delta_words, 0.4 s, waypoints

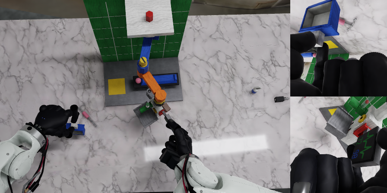R 74 930 189, -36 -4 93, 0 -100 -5, 41, tips -23 -128 201, -10 -177 195, -30 -137 94, -13 -136 82, 2 -128 80. L -234 1003 207, 59 79 -18, 3 19 98, 10, tips -24 157 180, -16 163 175, -29 139 86, -18 136 76, 1 130 70. Camera 1124, 0 96 29, 100 0 0

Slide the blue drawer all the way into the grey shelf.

R up 1 away 1 tipaway 0 close 41t500500500i500500500 L right 8 up 2 near 2 tipnear 4 ccw 3 tipright 17 close 10t499501500
